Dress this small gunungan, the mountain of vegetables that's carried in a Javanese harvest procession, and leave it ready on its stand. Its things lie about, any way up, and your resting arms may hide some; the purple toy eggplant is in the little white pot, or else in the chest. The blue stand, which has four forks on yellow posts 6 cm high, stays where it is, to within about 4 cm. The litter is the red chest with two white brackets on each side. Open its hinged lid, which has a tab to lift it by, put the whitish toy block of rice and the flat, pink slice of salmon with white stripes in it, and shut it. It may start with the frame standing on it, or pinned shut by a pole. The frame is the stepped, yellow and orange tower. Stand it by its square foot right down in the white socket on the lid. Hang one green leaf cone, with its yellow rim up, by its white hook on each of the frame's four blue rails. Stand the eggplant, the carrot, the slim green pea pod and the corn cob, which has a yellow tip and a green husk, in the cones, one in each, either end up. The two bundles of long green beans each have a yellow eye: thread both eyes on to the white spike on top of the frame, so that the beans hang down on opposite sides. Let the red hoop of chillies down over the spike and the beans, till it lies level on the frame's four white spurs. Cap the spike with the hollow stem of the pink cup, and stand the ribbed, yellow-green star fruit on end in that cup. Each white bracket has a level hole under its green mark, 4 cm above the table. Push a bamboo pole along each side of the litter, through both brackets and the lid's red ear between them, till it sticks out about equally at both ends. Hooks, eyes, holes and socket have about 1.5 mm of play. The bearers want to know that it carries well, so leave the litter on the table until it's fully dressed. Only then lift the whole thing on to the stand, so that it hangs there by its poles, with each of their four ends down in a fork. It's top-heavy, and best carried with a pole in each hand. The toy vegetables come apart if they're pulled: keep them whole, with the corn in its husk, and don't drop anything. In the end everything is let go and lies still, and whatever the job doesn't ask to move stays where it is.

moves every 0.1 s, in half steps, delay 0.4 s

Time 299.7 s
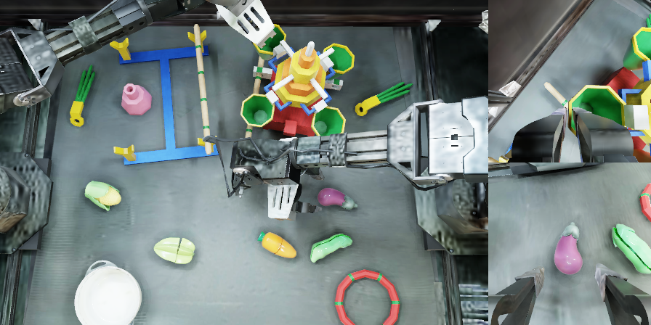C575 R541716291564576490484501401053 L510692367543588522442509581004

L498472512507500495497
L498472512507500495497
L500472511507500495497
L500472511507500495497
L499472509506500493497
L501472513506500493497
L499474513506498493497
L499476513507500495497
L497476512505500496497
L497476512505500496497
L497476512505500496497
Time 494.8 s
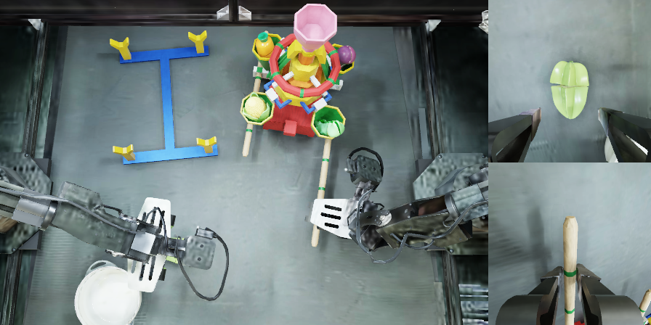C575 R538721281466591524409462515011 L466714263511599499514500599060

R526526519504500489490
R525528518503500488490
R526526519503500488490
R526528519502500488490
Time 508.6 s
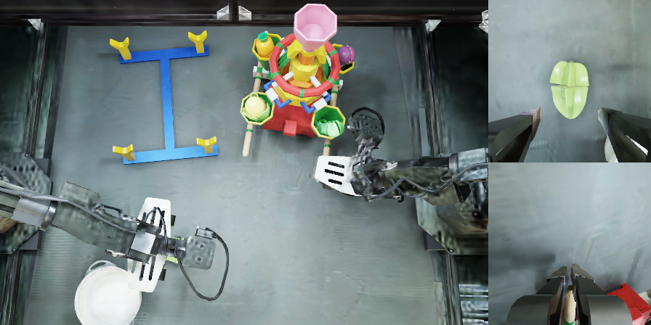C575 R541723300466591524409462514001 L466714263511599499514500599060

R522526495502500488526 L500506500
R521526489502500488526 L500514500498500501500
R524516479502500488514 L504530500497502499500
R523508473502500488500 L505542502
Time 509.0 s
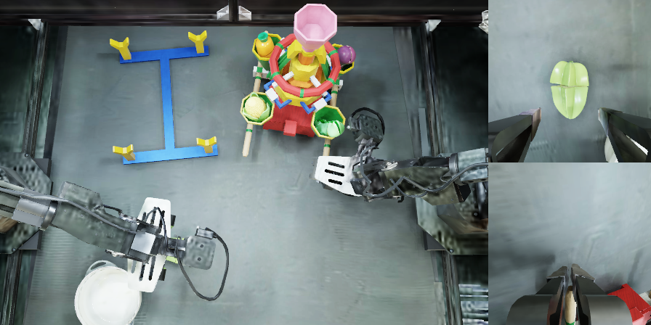C575 R541723300466591524409462514001 L466714263511599499514500599060

R519508479501500491500 L502534504
R519504483501500491500 L500528504499502503500
R518500486501500491500 L498526505
R520500485501500491500 L497526508
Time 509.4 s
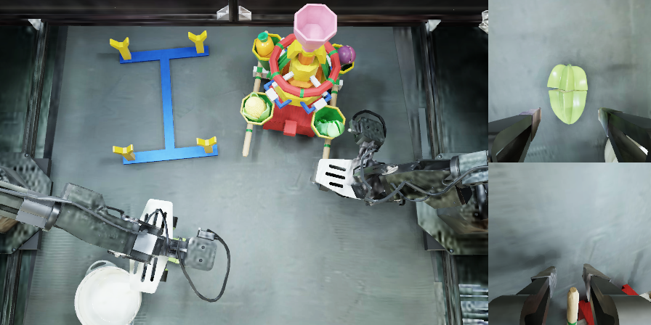C575 R542722297467591525408463514027 L467718263512599498515501599060

R518502486501500491500 L498522510
R515504489501498491500 L498520510
R515510494502498490500 L499514507
R515512494501498491500 L497510508
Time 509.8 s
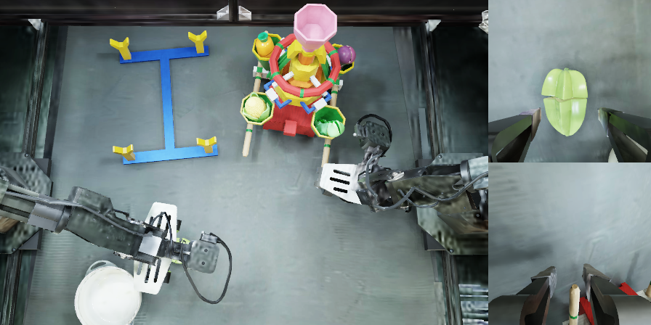C575 R543719295467591525408463515027 L467721262512599497517501599060

R515512494501498491500 L497510508
R515510494501498491500 L497512508
R515510494502498490500 L497512508
R513514494502498490500 L497510508
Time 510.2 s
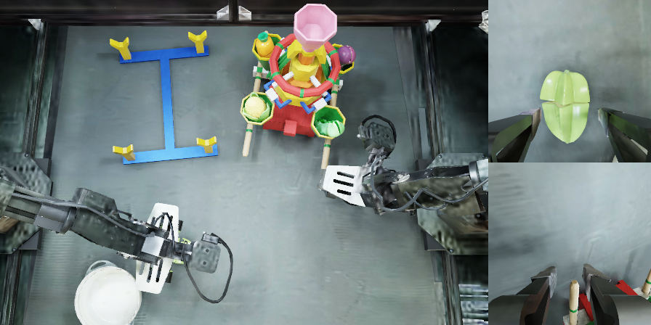C575 R544717294467591525408463515027 L468724262512599497517501599060

R511518495501498491500 L495508509
R509520496501500491500 L495506509
R510520498501500491500 L495504509
R510520498501498491500 L495506509
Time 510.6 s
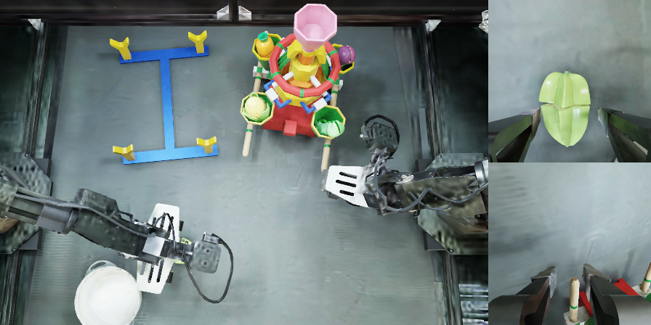C575 R544715293467591525408463515027 L468725262512599497517501599060

R510520498501498493500 L495506509
R511520500501500493500 L497504508
R511522500502500490500 L495506509
R513524499502500490500 L497504508
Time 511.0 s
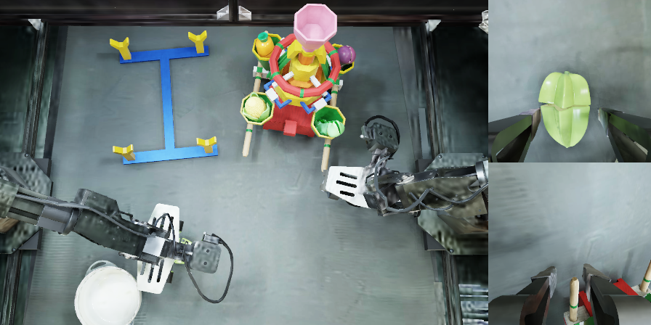C575 R544715293468591525408463515027 L468725262512599497517501599060

R513522499502498490500 L496504506
R513522499501498491500 L498502505
R513522499501500491500 L498502505
R513524499502500490500 L498502505
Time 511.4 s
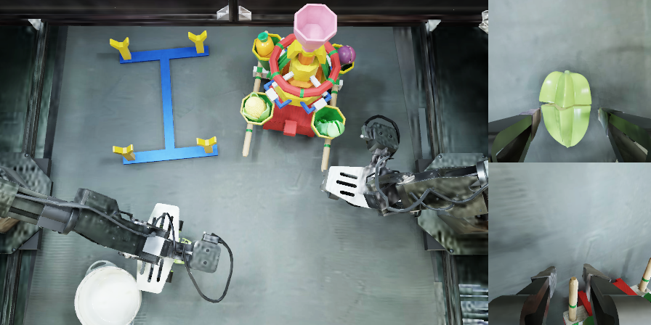C575 R544715293467591525408463515027 L468725262512599497517501599060

R513524499502500490500 L498502505
R513524499502498490500 L498502505
R513524499502498490500 L498502505
R513524499502498490500 L498502505
R513524499502500488500 L498502505
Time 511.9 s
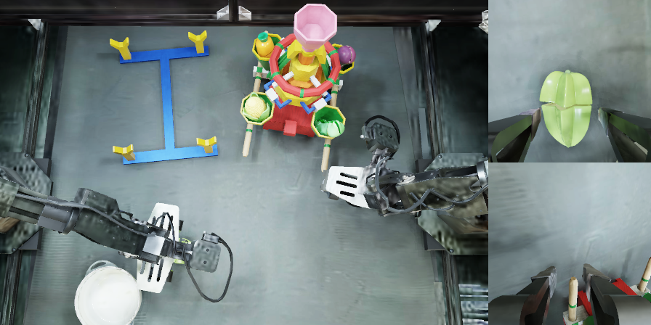C575 R544714293467591525409462515027 L468725263512599497517501599060

R513524499502500488500 L498502505
R513524499501500491500 L498502505500500500460
R513524499501498491500 L498502505501500502460
R513524499501500491500 L498502505501500502460
R513524501502500490500 L498502505501500502460
R513524501502498490500 L500502504500500500460
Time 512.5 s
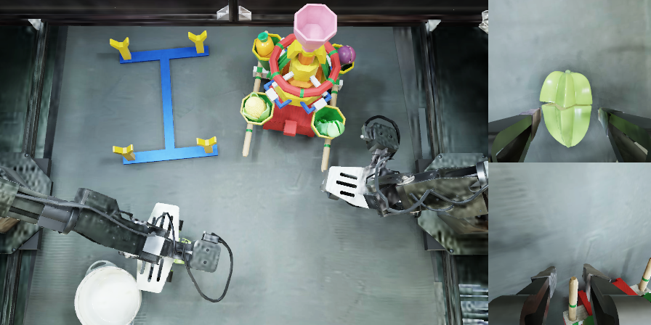C575 R544714293467591525408463515027 L468725263512599497517501599053

R513524501502500490500 L500502504500498500460
R515524500501500491500 L500502504
R515524500502500488500 L498502505
R515524500502500488500 L498502505
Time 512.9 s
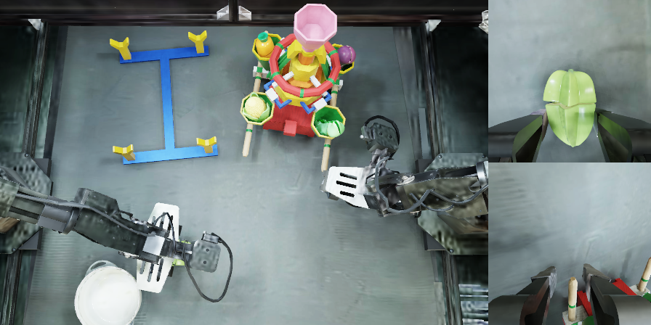C575 R544714293467591525409462515027 L467725263511599497517501599041

R513524501502498490500 L500502504
R513524499501498491500 L500502504
R513524499502498490500 L498502505
R515524500502500488500 L498502505
R515524500502500488500 L498502505
R513524499501500491500 L498502505
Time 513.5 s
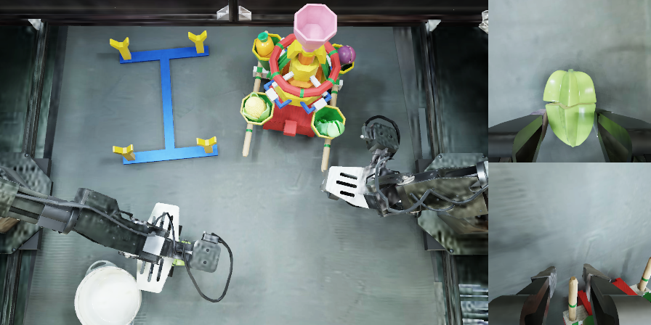C575 R544714293467591525409462515027 L468725263512599497517501599041

R511524500501498491500 L498502505
R513524499502498490500 L498502505
R513524501502498490500 L498502505
R513524501502500490500 L497502503
R513524501502500490500
R515524500502500488500 L499482503
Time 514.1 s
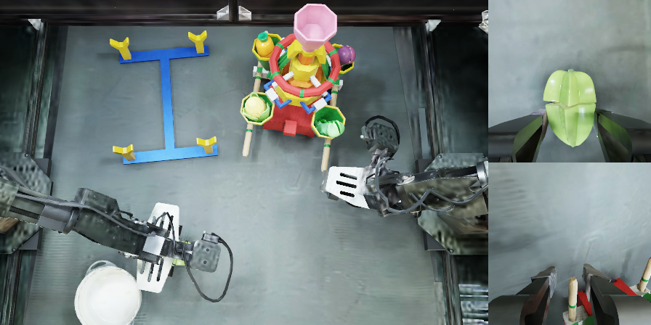C575 R544714293467591525409462515027 L468725263512599497517501599041

R515524500502498488500 L499460503
R513524499501500491500 L502444504
R511524500501500491500 L508432499
R513524501502500490500 L512448497
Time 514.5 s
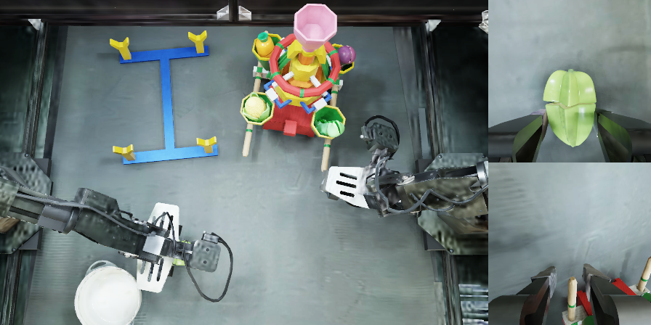C575 R544714293467591525409462515027 L467725263511599497517501599041

R513524501502498490500 L514466496
R513524501502500490500 L514480496
R513524501502500490500 L514482496
R515524500502500488500 L514482496
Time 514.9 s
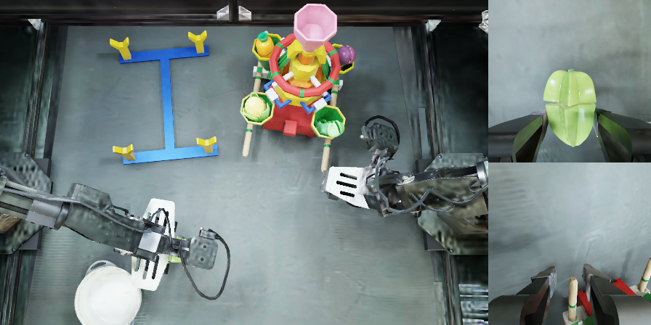C575 R544714293467591525408463515027 L466718264509600498516501599041

R513524499500498489500 L514482496
R513524499501498491500 L514482496
R511524500501500491500 L514482496
R513524501502500490500 L513484494
